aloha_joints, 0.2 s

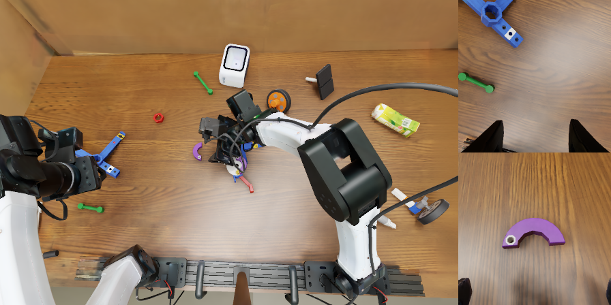R joints 33 124 78 -17 -34 -44, 354 95 47, 2 68 -73, 100 -5 -1, 96. L joints 29 62 65 -75 4 12, 196 343 227, 31 8 -95, 27 -96 1, 44. Camera 42 6 748, 38 5 -92, 2 -100 -5
[0.505, 1.087, 1.143, -1.304, 0.074, 0.203, 0.43, 0.579, 2.167, 1.366, -0.301, -0.598, -0.776, 0.95]

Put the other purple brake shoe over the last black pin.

[0.505, 1.087, 1.143, -1.305, 0.074, 0.203, 0.43, 0.581, 2.182, 1.387, -0.310, -0.627, -0.790, 0.96]
